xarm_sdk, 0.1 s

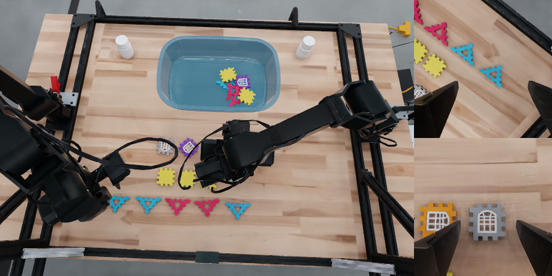R -90 -69 41, 42 -1 -91, -2 -100 0, 60. L -247 247 148, -19 -16 -97, -61 79 -1, 79. Camera -308 5 778, 32 1 -95, 4 -100 1
right.set_servo_cartesian([-90.3, -68.8, 41.2, 179.9, -24.7, -0.9])
right.set_gripper_position(635)
left.set_servo_cartesian([-247.3, 247.4, 147.6, -179.3, -14.4, -142.3])
left.set_gripper_position(840)

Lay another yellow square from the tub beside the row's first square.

right.set_servo_cartesian([-66.1, -67.3, 91.8, 178.7, -19.2, 3.9])
right.set_gripper_position(846)
left.set_servo_cartesian([-247.3, 247.3, 147.6, -179.3, -14.5, -142.2])
left.set_gripper_position(850)
